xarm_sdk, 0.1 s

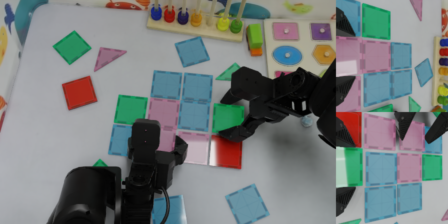R 425 -69 21, 0 47 -88, 100 -1 0, 74. L 355 82 24, 62 0 -79, -1 -100 -1, 74. Camera 159 41 752, 34 4 -94, 10 -99 0
right.set_servo_cartesian([425.0, -68.9, 20.5, -179.9, -27.9, 89.5])
right.set_gripper_position(584)
left.set_servo_cartesian([354.9, 81.6, 23.9, -179.6, -38.2, -0.8])
left.set_gripper_position(584)

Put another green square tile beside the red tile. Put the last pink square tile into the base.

right.set_servo_cartesian([425.2, -68.1, 15.5, -179.9, -28.3, 89.1])
right.set_gripper_position(686)
left.set_servo_cartesian([354.0, 81.9, 18.5, -179.5, -37.7, -0.9])
left.set_gripper_position(689)
